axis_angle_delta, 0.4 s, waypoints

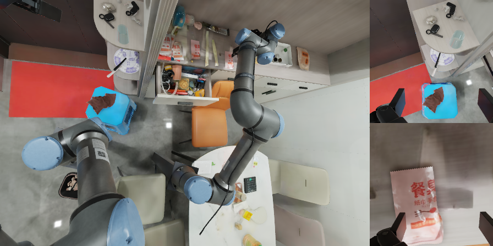R 878 -418 281, 6 2 -100, 25 -97 0, 87. L 379 373 645, 49 0 -87, 0 -100 0, 88. Camera 143 60 1086, 19 -30 -94, 29 -89 34

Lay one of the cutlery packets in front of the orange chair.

right position: 0.8 5.0 0.3; rotation: -0.04 0.25 0.97 3.7; gripper: 8.8
